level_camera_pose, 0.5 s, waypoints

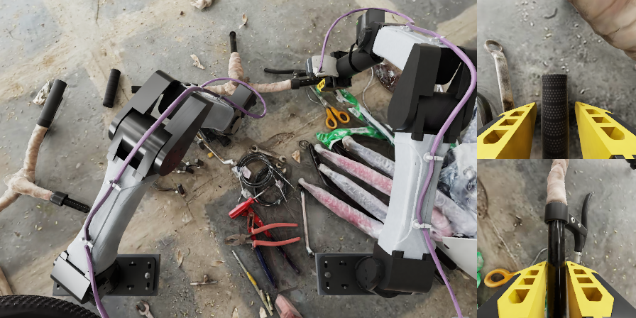R 243 720 435, -44 89 12, -9 -18 98, 22. L -81 785 320, -31 89 35, 78 2 63, 49. Camera 799, 0 97 26, 100 0 0
R561680359456589512491482598022 L480696330469589535578502563049

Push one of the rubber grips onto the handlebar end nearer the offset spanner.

R561680359456589513491482598000 L480696330470588535578502563009
